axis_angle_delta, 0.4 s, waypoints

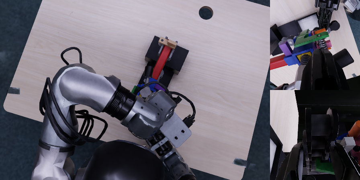R 205 28 96, 58 82 2, -2 -1 100, 31. L 201 -6 266, 0 2 -100, -88 47 1, 0. Camera 112 11 1082, 16 5 -99, 32 -95 0

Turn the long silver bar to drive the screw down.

right rotation: 0.89 0.26 -0.37 0.1; gripper: 0.0
left position: -0.9 5.4 -0.3; rotation: -0.33 0.93 -0.18 0.6
